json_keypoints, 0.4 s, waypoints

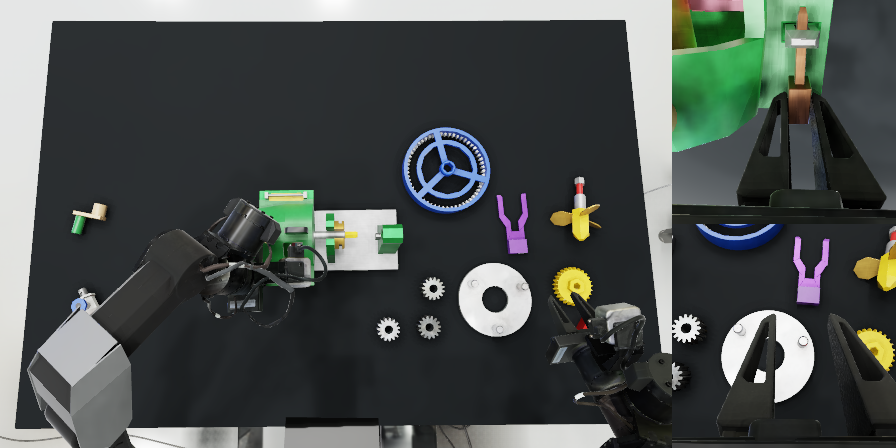R 302 -331 194, 78 11 -61, 14 -99 0, 29. L 338 129 116, -1 -16 -99, -100 -2 2, 12. Camera 325 3 853, 14 0 -99, 0 -100 0
{"right": {"points": [207.5, -344.2, 267.0, 298.2, -306.7, 193.7, 305.2, -355.6, 193.9]}, "left": {"points": [339.9, 148.5, 234.8, 322.3, 129.0, 116.6, 354.0, 129.6, 116.1]}}

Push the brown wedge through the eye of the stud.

{"right": {"points": [207.5, -344.3, 266.9, 298.2, -306.7, 193.6, 305.2, -355.7, 193.9]}, "left": {"points": [340.3, 142.1, 234.7, 328.2, 122.4, 116.5, 348.2, 122.8, 116.1]}}
